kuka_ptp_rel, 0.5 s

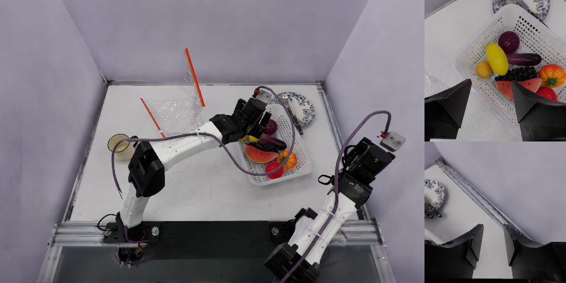R joints -45 37 42 -26 0 0, 189 -492 246, 66 -66 -35, -71 -71 0, 34. L joints -57 119 109 -26 -23 -12, 359 -139 206, 73 -41 -55, -52 -85 -5, 71. Camera -170 2 944, 52 1 -86, 0 -100 -1

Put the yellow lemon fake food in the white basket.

END
